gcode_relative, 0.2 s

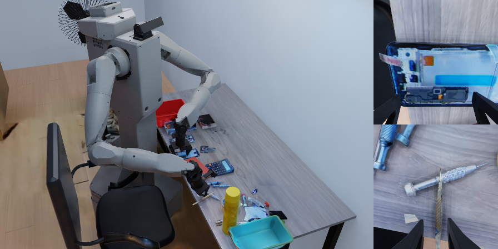R 614 -204 44, 14 32 -94, 92 -40 0, 26. L 330 -3 19, 1 1 -100, 58 82 1, 77. Camera 1248 -1262 1309, -47 68 -56, 82 57 0

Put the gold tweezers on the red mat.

T1 G91 G1 X-1.6 Y2.9 Z-11.7 A0.0 B0.0 C0.0 S25.3
T2 G91 G1 X-2.1 Y2.7 Z14.2 A0.1 B0.3 C0.8 S82.5
